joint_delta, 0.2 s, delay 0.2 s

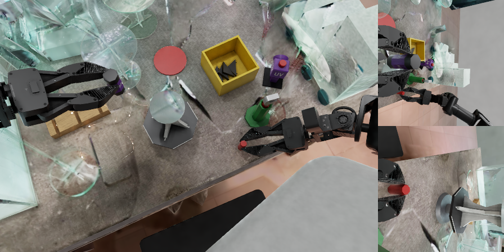R joints -17 -75 68 -103 -36 -20 23, 297 -165 33, 27 82 -50, 95 -32 0, 19. L joints -39 54 -26 -105 44 29 -66, 460 98 329, 2 -94 -33, -100 -2 0, 27. Camera 171 56 836, 28 -12 -95, -38 -92 0

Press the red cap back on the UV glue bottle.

R497486498481493507500481 L493492496508503512499473
